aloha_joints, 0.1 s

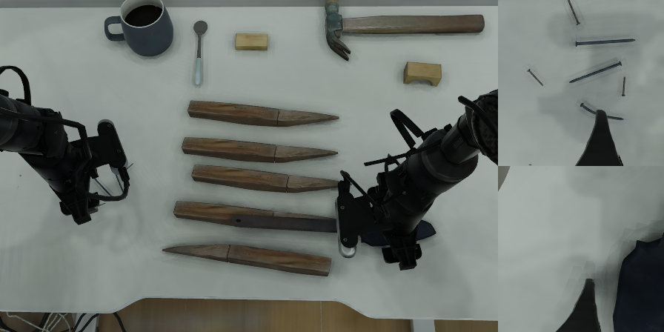R joints 25 131 -45 -13 8 -60, 245 -187 21, -1 -1 -100, 99 14 -1, 69. L joints -2 122 -50 3 20 61, 302 285 56, 0 0 -100, -92 -38 0, 49. Camera -5 0 842, 41 3 -91, 0 -100 -3
[-0.035, 2.128, -0.879, 0.049, 0.354, 1.065, 0.49, 0.429, 2.291, -0.778, -0.222, 0.138, -1.046, 0.69]

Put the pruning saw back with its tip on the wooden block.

[-0.035, 2.128, -0.879, 0.049, 0.354, 1.065, 0.49, 0.428, 2.301, -0.790, -0.218, 0.124, -1.051, 0.70]
